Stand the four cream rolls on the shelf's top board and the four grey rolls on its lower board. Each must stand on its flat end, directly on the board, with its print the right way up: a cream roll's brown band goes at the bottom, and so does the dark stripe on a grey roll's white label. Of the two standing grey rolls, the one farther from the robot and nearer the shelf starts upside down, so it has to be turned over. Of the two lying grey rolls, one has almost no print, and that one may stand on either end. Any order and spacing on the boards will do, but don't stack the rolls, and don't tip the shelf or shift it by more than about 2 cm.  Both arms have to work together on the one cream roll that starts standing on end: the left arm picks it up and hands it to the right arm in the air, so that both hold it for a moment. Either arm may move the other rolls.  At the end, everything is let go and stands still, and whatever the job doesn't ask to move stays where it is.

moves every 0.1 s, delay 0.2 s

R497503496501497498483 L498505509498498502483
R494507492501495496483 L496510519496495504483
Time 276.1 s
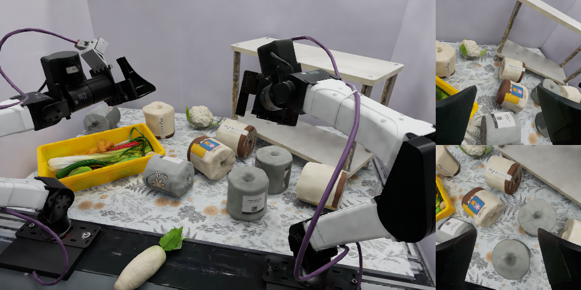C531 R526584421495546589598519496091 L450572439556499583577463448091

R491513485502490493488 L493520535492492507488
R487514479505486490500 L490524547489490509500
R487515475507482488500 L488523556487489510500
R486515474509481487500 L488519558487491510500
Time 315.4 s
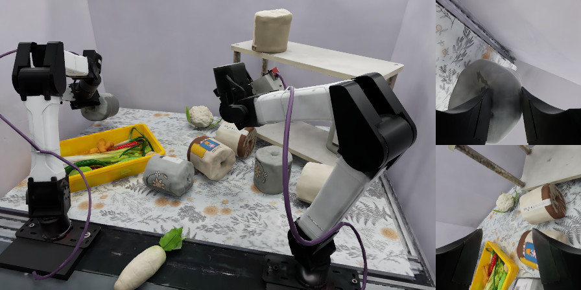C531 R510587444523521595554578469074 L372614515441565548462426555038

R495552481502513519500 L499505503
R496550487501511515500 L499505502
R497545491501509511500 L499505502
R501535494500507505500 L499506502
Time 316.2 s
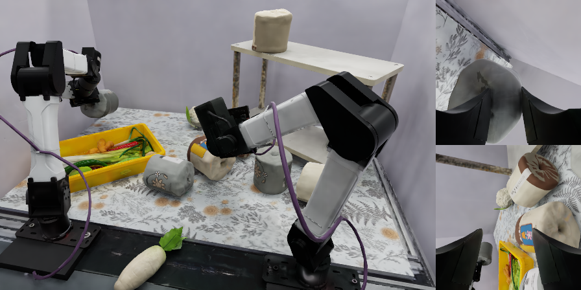C531 R505603438529526592522592467074 L372612516441564549462424553038

R504518493498502495500 L499506500
R503517494498502495500 L500505500
R503512497498501496500 L500503500
R502505499
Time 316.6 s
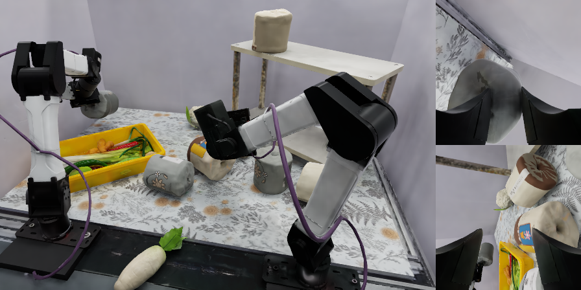C531 R506605437531526592522592467074 L372613516441564549461424553038

hold
hold
hold
hold
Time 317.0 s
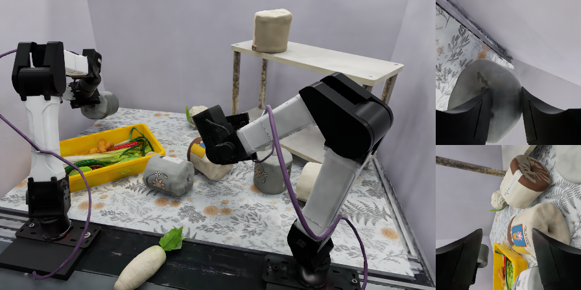C531 R506607436532526591524591466074 L372613516441565548461425553038

R501509501 L505490500500503501490
R501519502 L510480500500505502490
R502532504500500500500 L521465499501511504490
R501540506 L533453497500517506490
R500539507 L546445493500524508490
R499533509502500502500 L554435491501528509490
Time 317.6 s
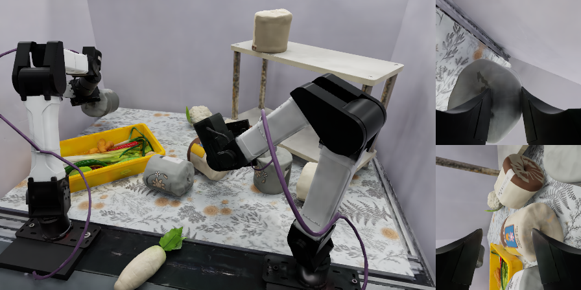C531 R507614436532526591525590465074 L373611517441563550464424553038

R496518512503500503500 L556432488503530509490
R493507515503500503500 L556437486502530510490
R490498517503500503500 L556446484501530511490
R488495519502500502500 L556454483501531512490
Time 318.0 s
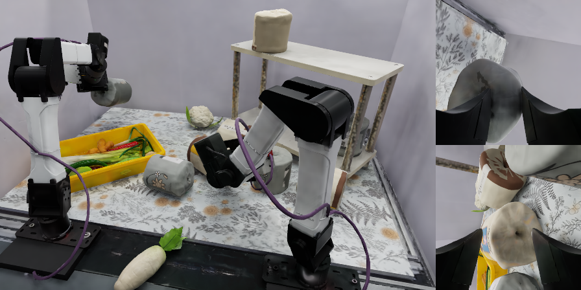C531 R507626437533527591526590464074 L387596517450558564482421558038

R486492521 L556459481501531513490
R486490523 L555460480502531513490
R490492522 L554461479503530514490
R493494521 L554464478504530514490
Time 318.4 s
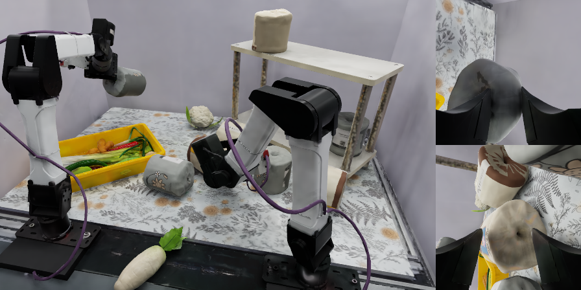C531 R504627440533526591524591465074 L403585514462553576506420559038

R492495520 L554466478505530514490
R489495519 L553467478506530514490
R488494516500497502460 L552469477507530514490
R490495513500497502460 L552470477508530514490
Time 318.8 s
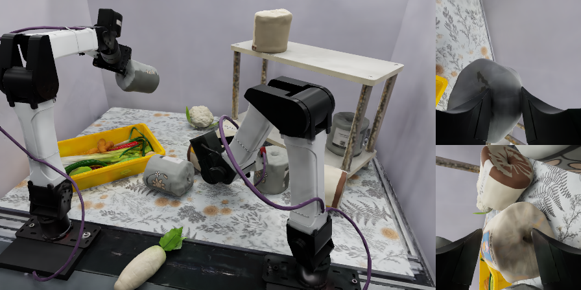C531 R504627443535525590524591465074 L419577510477549584530421554038

R492495511500498502460 L551473476509529514490
R493498509499498500460 L551475476509529514490
R494498509499498500461 L551477475510529515490
R494499509499498500462 L550478475510529515490
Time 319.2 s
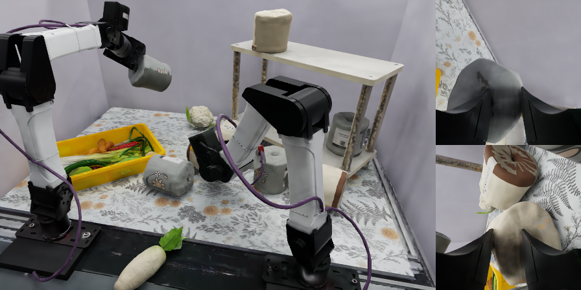C531 R503626445534525591523592467040 L434571505493543590551424540038

R495500507499498500462 L549478475511529515490
R496501505 L549479475512529514490
R497493502 L549479475513529514490
R498484500 L549478475514529513490
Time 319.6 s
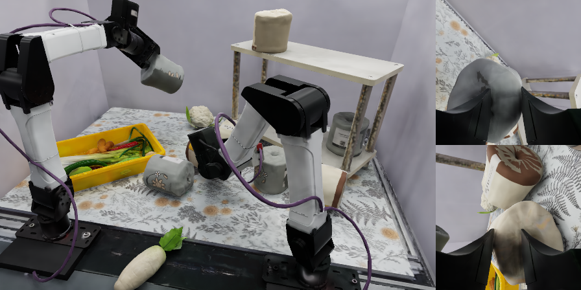C531 R501625447533524591522592467038 L448568500509539592568431523037

R499472499 L549479474515529513490
R500460498 L549479475516529513490
R501453497 L549481476517528513490
R502448499503501502490 L550483477517528513490
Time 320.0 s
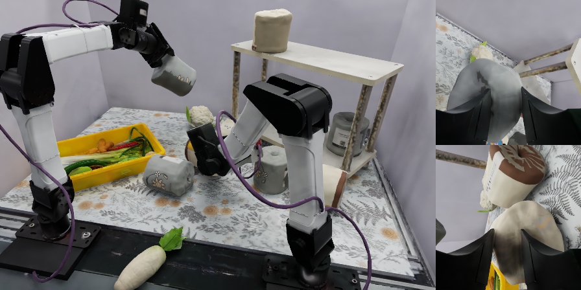C531 R501624448533526591525590465037 L462567494527535590579439500037

R502457500504501504490 L550485479517528513490
R502468500505502504490 L551488481518528513490
R503477500505502505490 L553491484518528513490
R502479500506502505490 L554493485519528512490
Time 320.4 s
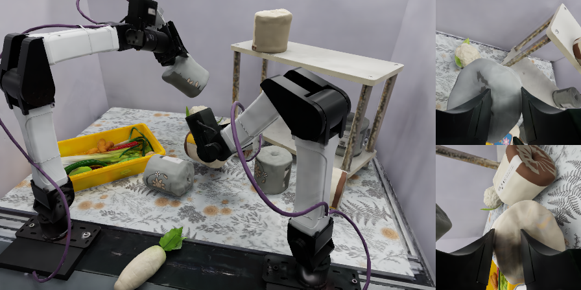C531 R500615447532528591528588462036 L475565488543530585583451475037

R501477501507503506490 L555494485520528512490
R501476502507503506490 L555494485520528511490
R501477502507503506490 L555494485521528510490
R501479502507503506490 L556494485522528509490
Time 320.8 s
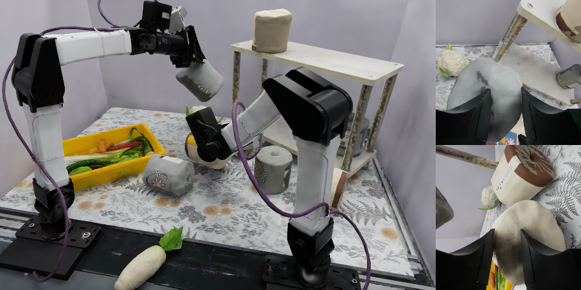C531 R501616447531529590529587461036 L489567484558528577581465452037

R501485502505503504490 L556497486523528509490
R502492501504502503490 L556499487523528508490
R501497501502502502490 L554501488523527507490
L551502489522526506490
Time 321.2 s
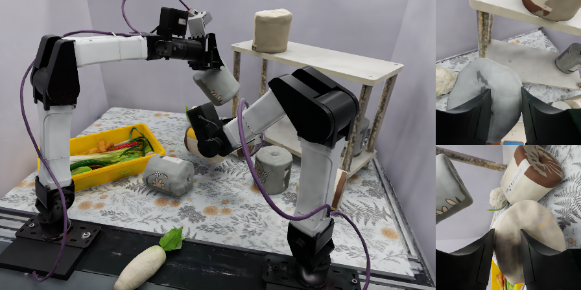C531 R501611447532527591526590465036 L504571482571526566571481432037

L546501490521524505490
L542500490520522504490
L538499491519520502490
L536499491519519501490
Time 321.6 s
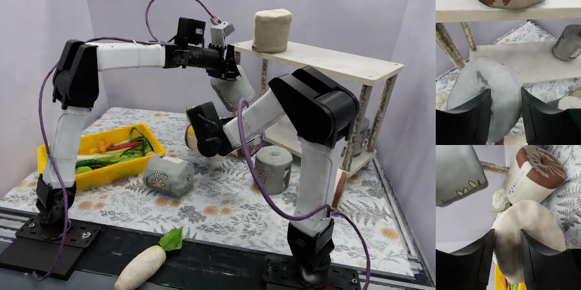C531 R501610447533526591523591466036 L517578481580526554557496418037

L537501492519519501490
L539504493519519501490
L544511494520521502490
L547517494521522502490
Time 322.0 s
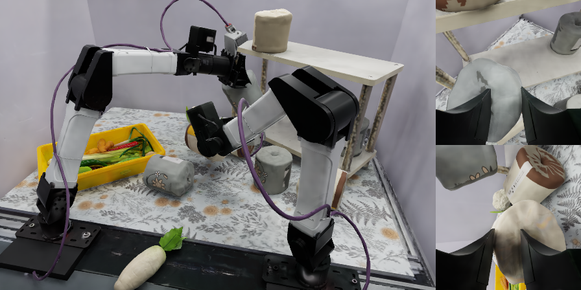C531 R501610447533526591523591466036 L525583481585524547547506412037

L547522496521522502490
L545524496520521502490
L540518495518518500490
L535511494517516499490
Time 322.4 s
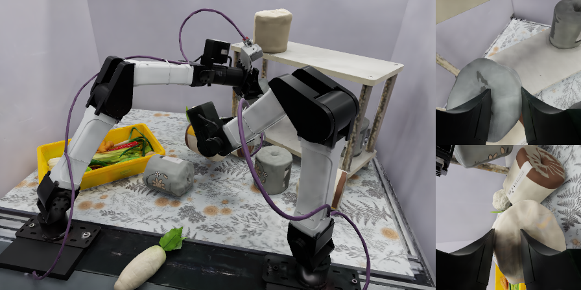C531 R501610447533526591523591466036 L538594483590524536532521407037

L529502491514513498490
L525494490512511497490
L521492489509509496490
L518494489507508497490
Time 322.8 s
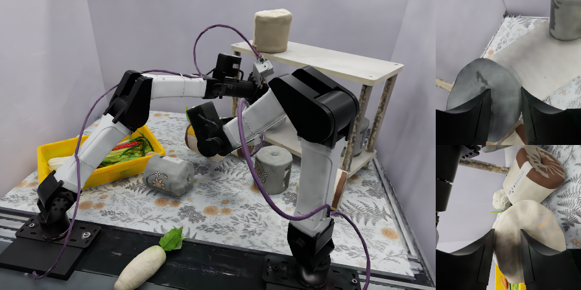C531 R501610447533526591523591466036 L546604485592524530523530407037

L517499489506508497490
L517502490506507498490
L513500490506507498490
L511497490505507498490
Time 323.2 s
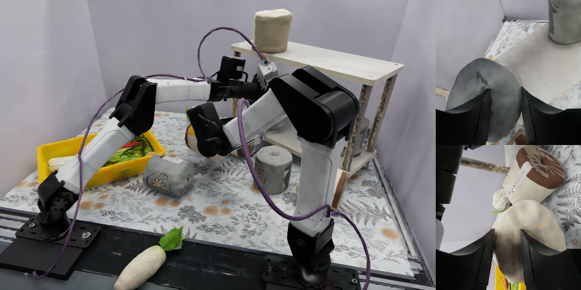C531 R501610447533526591523591466036 L549604485593522529522532408037

L509497489505506499490
L508497490504506499490
L508497490504506499490
L508497490504506499490
L507497490504506499490
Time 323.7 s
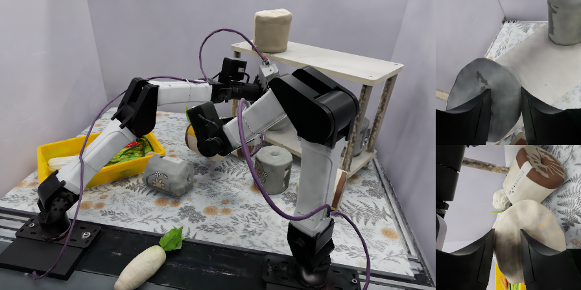C531 R501610447533526591523591466036 L551605485593521529521533408037

L506497492503505499490
L504497495502504499490
L501497499
L499497502
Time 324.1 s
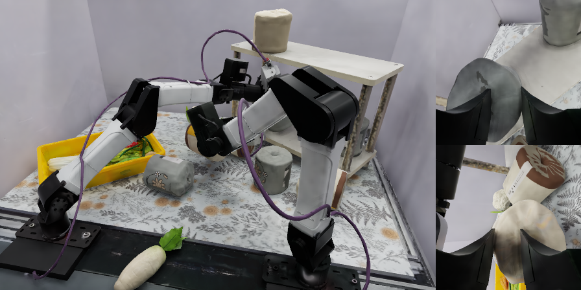C531 R501610447533526591523591466036 L552605482595520525517535408037

L498497503
L498497504
L498497503
L498497503
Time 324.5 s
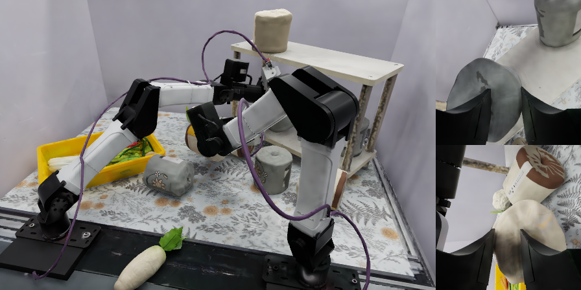C531 R501610447533526591523591466035 L553605481595520523515536408037

L499498502
L499498502
L499498501
L500498501
L500498501
L500498501
hold
L499502500
L499502500
L499502500
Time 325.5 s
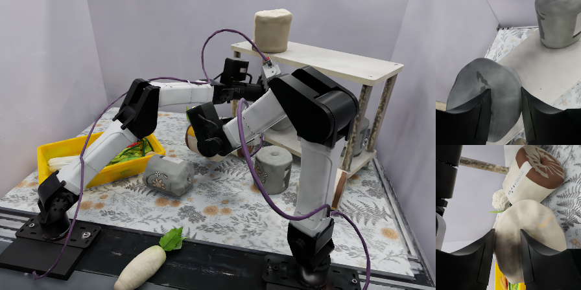C531 R501610447533526591523591466035 L554604481596519523515536408037

L499502501499499500529
L499502500499499500529
L499501500500499500527
L498504499
L497507499498500503500
L497508498497500503500
